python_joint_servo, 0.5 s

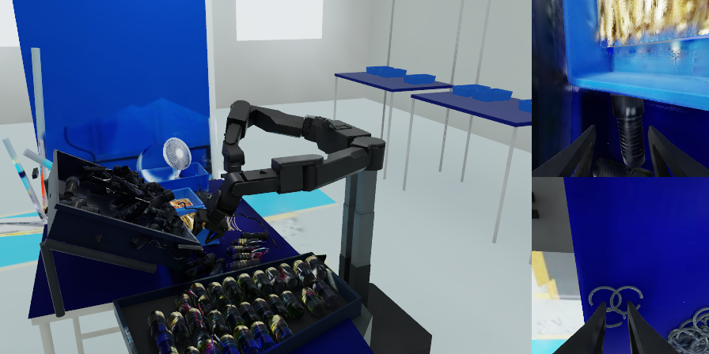R joints -101 26 113 -89 -89 33 69, 557 -92 28, 0 0 -100, 100 7 0, 20. L joints 93 -26 -96 29 13 -60 6, 808 290 57, 48 -26 -84, -87 -2 -49, 51. Torso joints 80. Base. Camera 1138 1655 777, -36 -87 -34, -92 38 0
right.servo_j([-1.768, 0.450, 1.977, -1.546, -1.554, 0.573, 1.199])
right.gripper.move(0.020)
left.servo_j([1.617, -0.452, -1.671, 0.513, 0.231, -1.049, 0.111])
left.gripper.move(0.051)
torso.move(0.080)
base.move(0.000, 0.000, 0.000)

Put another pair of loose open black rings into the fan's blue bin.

right.servo_j([-1.746, 0.453, 1.977, -1.549, -1.525, 0.563, 1.189])
right.gripper.move(0.022)
left.servo_j([1.596, -0.405, -1.675, 0.457, 0.231, -1.059, 0.109])
left.gripper.move(0.052)
